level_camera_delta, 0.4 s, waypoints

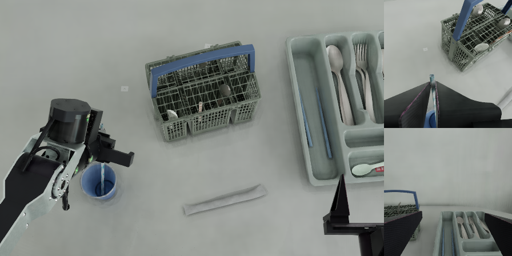R 303 751 208, 0 -1 100, 100 0 0, 89. L -173 792 310, 18 80 58, 95 1 -30, 3. Camera 969, 0 93 38, 100 0 0

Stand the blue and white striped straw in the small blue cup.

L500501500501500499528
